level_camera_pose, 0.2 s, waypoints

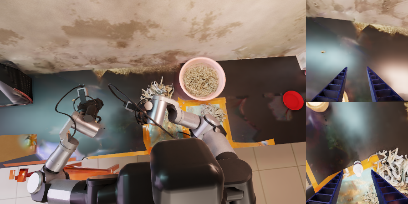R -72 961 176, -39 91 13, 32 0 95, 62. L -329 934 248, -16 77 62, 97 1 24, 44. Camera 1121, 0 97 24, 100 0 0
R482740294461591513532500595062 L418734312484577562597501524044

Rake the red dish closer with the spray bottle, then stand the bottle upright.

R482743294461591513532500595050
